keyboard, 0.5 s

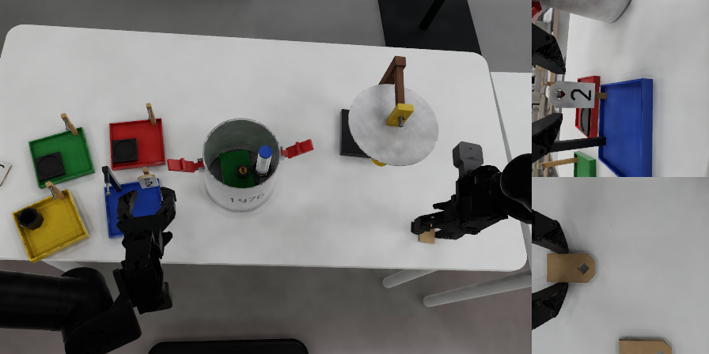R 452 950 244, 0 100 -1, 99 0 -16, 35. L -168 871 298, -13 58 80, -99 0 -16, 45. Camera 962, 8 93 36, 100 -8 0

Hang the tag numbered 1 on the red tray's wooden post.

R> x35 L> d3 r7 s8
